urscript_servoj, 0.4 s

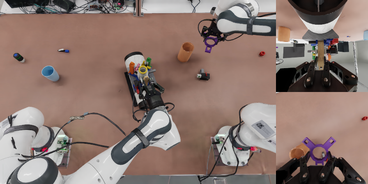R joints -50 25 65 -115 -32 118 55, 558 -436 195, -6 -10 -99, -37 -92 11, 69. L joints -143 60 66 -106 25 118 66, 266 -30 252, 93 27 -24, -28 96 0, 24. Camera -87 14 1038, 35 0 -94, -1 -100 0
servoj([-0.8677, 0.4376, 1.1427, -2.0100, -0.5641, 2.0571, 0.9686]) # right
rq_move(47) # right
servoj([-2.4945, 1.0387, 1.1517, -1.8530, 0.4308, 2.0524, 1.1462]) # left
rq_move(183) # left

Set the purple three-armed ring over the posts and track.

servoj([-0.9322, 0.2671, 1.3122, -2.0659, -0.4464, 2.0012, 0.9319]) # right
rq_move(168) # right
rq_move(255) # left
